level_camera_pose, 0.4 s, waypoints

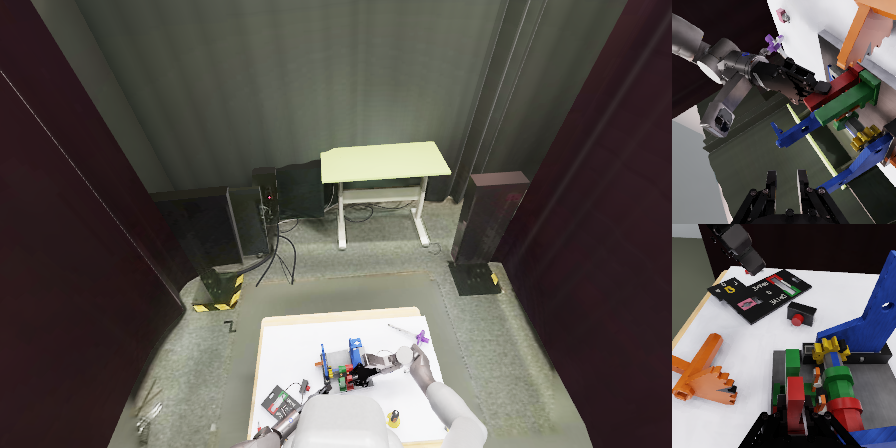R 16 1318 414, -86 48 -17, -18 2 98, 14. L -73 1217 354, 71 20 68, -45 86 22, 21. Camera 1386, -2 71 71, 100 3 0
R504829354414548483482502598014 L482804339571520568455586522021

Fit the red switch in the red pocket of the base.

R504830354414549483482501598026 L482804338571520568454586522020
